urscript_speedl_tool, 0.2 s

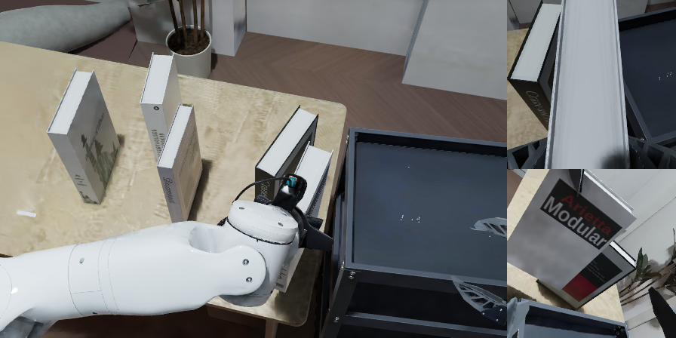R 308 712 322, -73 34 60, 27 -66 70, 78. L 61 734 401, 25 75 61, 91 3 -41, 40. Camera 1080, 0 83 55, 100 0 0

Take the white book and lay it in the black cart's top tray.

speedl(in_tool([0.000, 0.000, 0.000, 0.00, 0.00, 0.00]), a=5) # right
rq_move(0) # right
speedl(in_tool([0.061, 0.033, -0.121, -0.43, 0.46, 0.71]), a=5) # left
rq_move(255) # left
